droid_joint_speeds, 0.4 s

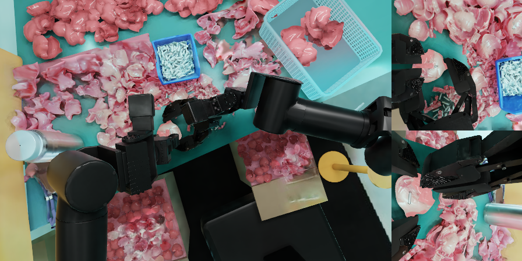R joints -75 -6 78 -60 -45 27 40, 534 208 14, 3 80 -60, 100 -4 0, 65. L joints -91 45 -78 -72 131 81 41, 518 220 62, 18 -19 -96, -37 -92 11, 8. Camera 452 155 752, 8 -3 -100, -40 -91 0

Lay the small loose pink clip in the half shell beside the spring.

[0.00, 0.00, 0.00, 0.00, 0.00, 0.00, 0.00, 0.34, -0.35, -0.65, -0.78, 1.00, 0.76, 0.09, 0.41, 1.00]
